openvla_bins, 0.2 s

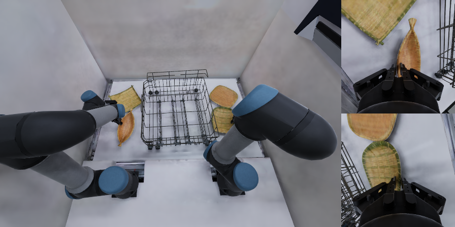R 448 61 998, -32 40 86, 88 45 12, 16. L -361 65 1001, 34 57 75, 91 1 -42, 11. Camera 934, -1 -53 -85

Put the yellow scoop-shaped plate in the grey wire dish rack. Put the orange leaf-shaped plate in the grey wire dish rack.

129 118 102 129 128 128 1 125 115 106 130 124 124 1
